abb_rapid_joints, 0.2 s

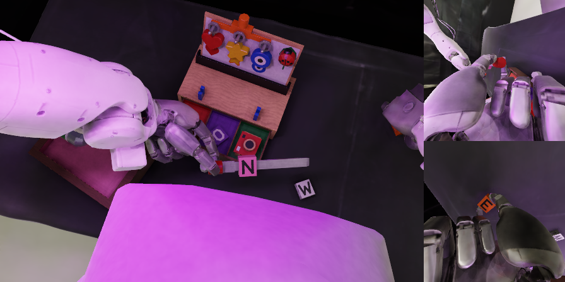R joints 97 -53 -40 87 -127 6 -8, 504 -324 53, 23 -44 -87, -89 -46 0, 31, tips -49 -75 199, -46 -116 198, -26 -77 97, -6 -78 92, 12 -86 82. L joints 131 -29 -70 115 9 4 -2, 305 46 171, -55 -72 -41, 49 12 -86, 18, tips -45 83 193, -43 113 194, -27 81 95, -5 83 90, 13 89 80. Camera 174 24 794, 27 6 -96, 21 -98 0
T_ROB_R: MoveAbsJ [97.4,-53.3,-39.6,86.8,-127.2,6.4,-7.6], vmax, fine, tool0;
T_ROB_R: g_MoveTo 31.3;
T_ROB_R: Set_thumb [-49.0,-75.3,198.9];
T_ROB_R: Set_index [-46.4,-116.2,198.1];
T_ROB_R: Set_middle [-26.2,-77.0,96.6];
T_ROB_R: Set_ring [-6.3,-78.5,91.7];
T_ROB_R: Set_little [12.2,-85.6,82.5];
T_ROB_L: MoveAbsJ [130.9,-28.7,-70.1,114.7,8.7,3.9,-1.9], vmax, fine, tool0;
T_ROB_L: g_MoveTo 18.2;
T_ROB_L: Set_thumb [-44.5,82.7,193.0];
T_ROB_L: Set_index [-43.4,113.0,194.0];
T_ROB_L: Set_middle [-27.0,80.8,94.5];
T_ROB_L: Set_ring [-5.3,82.9,90.2];
T_ROB_L: Set_little [12.6,89.0,79.6];

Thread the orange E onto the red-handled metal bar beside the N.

T_ROB_R: g_MoveTo 0.0;
T_ROB_L: MoveAbsJ [130.9,-28.4,-69.8,114.8,8.7,3.7,-1.9], vmax, fine, tool0;
T_ROB_L: g_MoveTo 0.0;
T_ROB_L: Set_index [-43.2,112.6,193.8];
T_ROB_L: Set_middle [-27.1,80.9,94.4];
